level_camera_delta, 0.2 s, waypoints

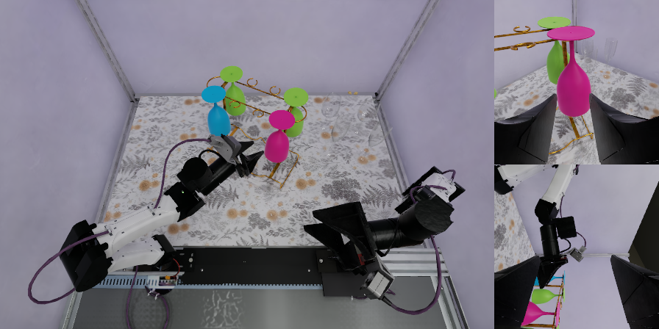R 133 529 165, -99 1 -13, -1 -100 -1, 90. L 18 637 426, 75 -17 64, 65 1 -76, 40. Camera 940, -1 86 50, 100 1 0

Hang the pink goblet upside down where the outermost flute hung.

R500500500500500500501 L490506494496500504499
